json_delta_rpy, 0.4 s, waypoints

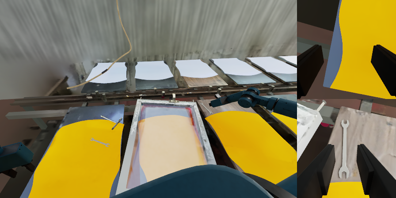R 550 -695 74, 62 0 -79, 1 -100 0, 26. L 452 414 106, 0 0 -100, 2 -100 0, 58. Base. Head -20 40. Camera 54 -19 698, 72 -26 -64, -34 -94 0

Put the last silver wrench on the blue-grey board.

{"right": {"position": {"x": -1.7, "y": 0.9, "z": -16.5}, "rotation": {"roll": 0.0, "pitch": 0.2, "yaw": 0.2}, "grip": 0.35}, "left": {"position": {"x": 0.0, "y": 0.1, "z": 0.0}, "grip": 0.81}}
